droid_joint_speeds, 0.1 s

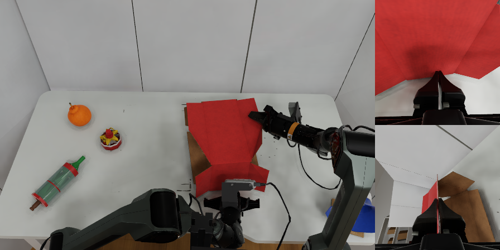R joints -9 112 -52 -71 -59 105, 445 -190 164, 63 73 -26, 6 -38 -92, 3. L joints -80 142 -80 -93 -57 29, 253 -123 29, 87 -15 -48, -8 -99 15, 0. Camera -235 9 980, 62 1 -79, 2 -100 0

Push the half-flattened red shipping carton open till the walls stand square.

[-0.01, -0.06, 0.08, 0.00, 0.00, -0.04, 1.00, -0.02, 0.01, -0.05, -0.08, -0.03, 0.05, 1.00]
